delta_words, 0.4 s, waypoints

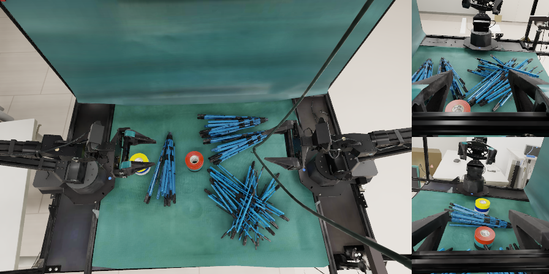R 189 680 297, -100 2 -3, -3 -13 99, 70. L -166 692 280, 100 7 4, 4 -7 -100, 70. Camera 980, 0 90 43, 100 0 0

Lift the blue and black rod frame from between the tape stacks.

R left 20 up 5 away 20 tipnear 10 cw 5 tipright 5 L right 12 down 18 away 9 tipaway 9 tipleft 8
